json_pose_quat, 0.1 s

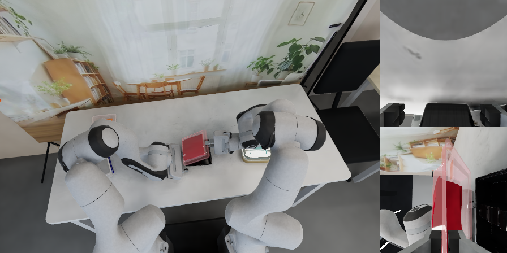R 444 -105 126, 5 99 -10, 0 -10 -100, 6. L 400 17 14, 0 -83 -55, 100 1 -1, 75. Camera -131 20 1182, 55 -4 -83, -10 -99 -2
{"right": {"position": [0.444, -0.105, 0.126], "rotation": [0.671, -0.741, 0.018, -0.020], "gripper": 0.006}, "left": {"position": [0.400, 0.017, 0.014], "rotation": [0.333, 0.620, 0.627, -0.336], "gripper": 0.075}}

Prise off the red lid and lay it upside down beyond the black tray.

{"right": {"rotation": [0.671, -0.741, 0.018, -0.019], "gripper": 0.005}, "left": {"position": [0.403, 0.017, 0.017], "rotation": [0.335, 0.620, 0.624, -0.338]}}
